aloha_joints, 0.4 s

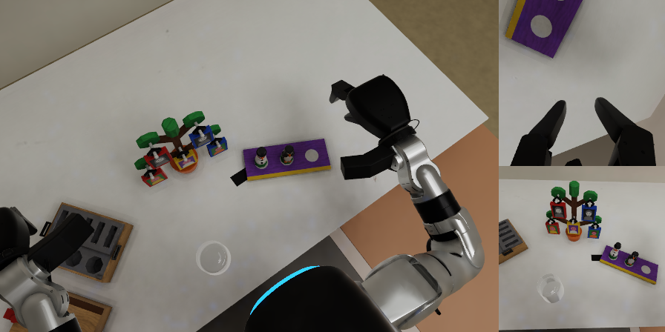R joints 8 -53 -27 -16 -34 0 10, 307 -330 123, 45 -16 -88, 89 16 43, 37, tips -4 75 146, 1 128 143, -47 55 75. L joints -56 66 -28 22 29 16 -32, 394 325 126, -3 14 -99, 100 -2 -3, 38, tips 12 78 135, 14 133 133, 55 59 66. Camera 116 21 765, 28 -17 -95, -54 -84 -1
[-0.976, 1.156, -0.486, 0.380, 0.512, 0.285, -0.564, 0.39, 0.012, 0.078, 0.135, 0.014, 0.133, 0.133, 0.055, 0.059, 0.066, 0.147, -0.920, -0.475, -0.273, -0.586, -0.005, 0.172, 0.38, -0.004, 0.075, 0.146, 0.001, 0.128, 0.143, -0.047, 0.055, 0.075]

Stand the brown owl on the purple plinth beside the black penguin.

[-0.973, 1.090, -0.540, 0.512, 0.542, 0.235, -0.498, 0.48, 0.012, 0.078, 0.135, 0.014, 0.133, 0.133, 0.055, 0.059, 0.066, 0.147, -0.920, -0.475, -0.273, -0.587, -0.005, 0.172, 0.46, -0.004, 0.075, 0.146, 0.001, 0.127, 0.143, -0.047, 0.055, 0.075]
